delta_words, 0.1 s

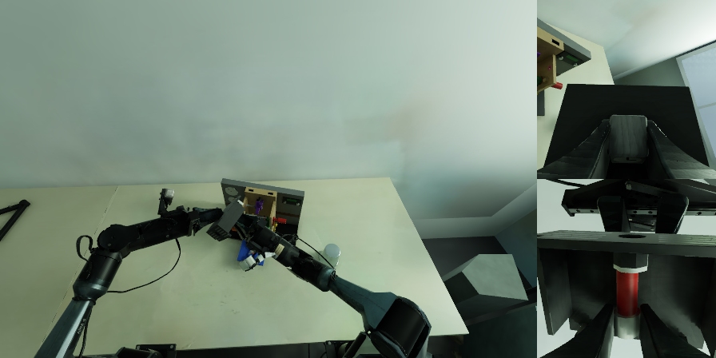R -89 543 338, -82 -36 44, 28 -93 -23, 19. L -133 522 332, 84 26 48, 43 -85 -29, 26. Camera 936, 1 75 66, 100 -1 0

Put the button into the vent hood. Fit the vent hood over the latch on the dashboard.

R left 3 near 8 tipaway 0 close 19 L left 1 away 1 tipaway 0 close 26
